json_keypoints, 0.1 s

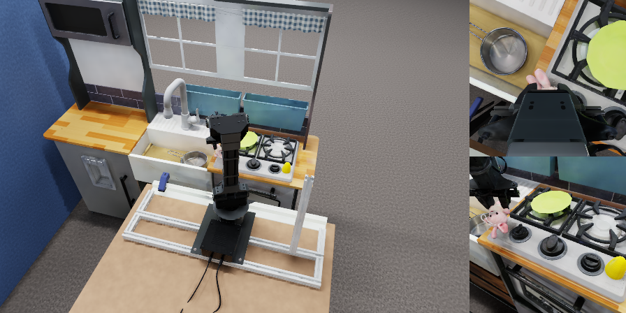R 256 115 59, 27 14 -95, 42 -91 -1, 27. Camera -605 -182 895, 69 19 -70, 27 -96 0
{"arm": {"points": [223.7, 99.1, 172.9, 246.4, 136.6, 58.8, 266.3, 94.0, 58.4]}}

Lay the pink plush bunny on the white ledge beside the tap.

{"arm": {"points": [225.5, 99.2, 178.2, 253.3, 129.7, 64.4, 266.6, 101.3, 64.4]}}
